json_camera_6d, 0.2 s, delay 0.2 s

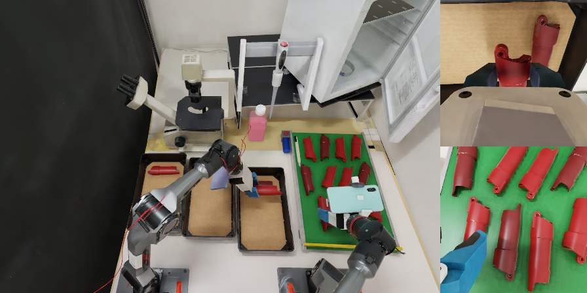R 378 232 917, 6 -2 100, 100 -5 -6, 42. L 131 160 984, 34 47 81, 2 -87 49, 36. Camera 1007, -2 -56 -83
{"right": {"position": [0.378, 0.232, 0.917], "rotation": [-0.051, -0.998, -0.020, 0.997, -0.050, -0.060], "gripper": 0.042}, "left": {"position": [0.131, 0.160, 0.984], "rotation": [-0.939, 0.155, 0.306, 0.018, -0.869, 0.494], "gripper": 0.036}}

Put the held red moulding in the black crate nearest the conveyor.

{"right": {"position": [0.385, 0.232, 0.920], "rotation": [0.014, -1.000, -0.009, 0.999, 0.014, -0.047], "gripper": 0.041}, "left": {"position": [0.131, 0.161, 0.984], "rotation": [-0.939, 0.159, 0.304, 0.016, -0.865, 0.501], "gripper": 0.029}}
